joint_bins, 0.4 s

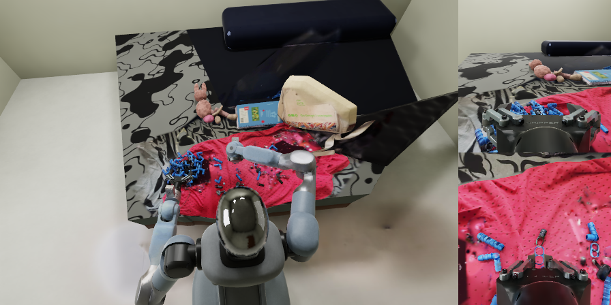R joints 22 71 -71 75 147 -18 65, 615 -46 62, 34 -3 -94, -11 -99 0, 16. L joints 74 -61 -31 -114 -30 21 -2, 545 271 157, 95 -15 -26, -16 -99 1, 103. Camera -170 37 1365, 55 -3 -84, -9 -100 -2

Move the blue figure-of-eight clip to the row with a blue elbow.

128 134 128 131 125 126 128 1 128 128 128 128 128 128 128 255
